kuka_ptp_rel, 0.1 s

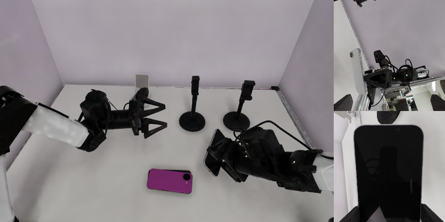R joints 50 71 30 3 9 76, 241 -146 125, 61 51 -61, -22 -63 -74, 71. L joints -35 109 51 65 52 -82, 304 24 230, 4 -100 7, -24 6 97, 93. Camera -170 4 676, 75 1 -67, 2 -100 1

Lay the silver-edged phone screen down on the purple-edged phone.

R: PTP_REL {A1 0.51, A2 5.33, A3 0.40, A4 7.43, A5 -0.88, A6 -0.11}
R: GRIP(49.6)
L: GRIP(94.4)
